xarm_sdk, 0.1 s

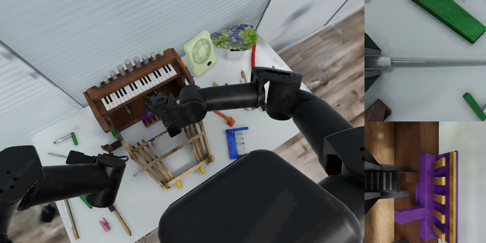R 525 -46 109, 70 0 -71, 0 100 0, 31. L 390 251 18, 25 27 -93, 74 -68 0, 22. Camera 163 28 848, 26 -16 -95, -52 -85 0
right.set_servo_cartesian([524.7, -46.3, 108.9, 179.9, 44.7, -179.9])
right.set_gripper_position(249)
left.set_servo_cartesian([389.5, 250.7, 18.0, 179.9, -21.5, 47.4])
left.set_gripper_position(177)

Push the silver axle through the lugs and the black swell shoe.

right.set_servo_cartesian([524.6, -46.4, 109.0, 179.9, 44.7, -179.9])
right.set_gripper_position(228)
left.set_servo_cartesian([389.4, 250.6, 17.9, 180.0, -21.5, 47.3])
left.set_gripper_position(0)
